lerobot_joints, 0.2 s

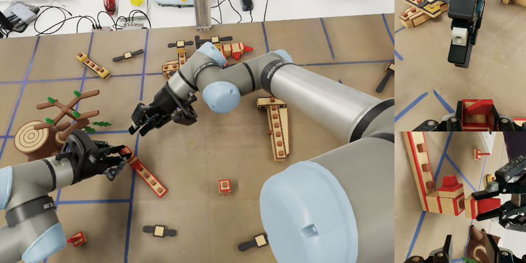R joints 110 -50 83 -108 -31 162, 491 197 126, -43 75 -50, -25 43 87, 42. L joints -64 -84 -152 -18 48 68, 430 236 115, 48 -52 -71, -73 -68 0, 31. Camera 181 -18 786, 41 5 -91, -2 -100 -7
{"right_j1.pos": 110.5, "right_j2.pos": -49.9, "right_j3.pos": 83.4, "right_j4.pos": -108.3, "right_j5.pos": -31.5, "right_j6.pos": 161.6, "right_grip.pos": 48, "left_j1.pos": -63.8, "left_j2.pos": -84.4, "left_j3.pos": -151.7, "left_j4.pos": -18.2, "left_j5.pos": 47.8, "left_j6.pos": 68.0, "left_grip.pos": 35}

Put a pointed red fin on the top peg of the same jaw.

{"right_j1.pos": 110.5, "right_j2.pos": -49.9, "right_j3.pos": 83.4, "right_j4.pos": -108.3, "right_j5.pos": -31.5, "right_j6.pos": 161.6, "right_grip.pos": 48, "left_j1.pos": -63.9, "left_j2.pos": -85.6, "left_j3.pos": -152.1, "left_j4.pos": -16.5, "left_j5.pos": 47.9, "left_j6.pos": 67.9, "left_grip.pos": 0}
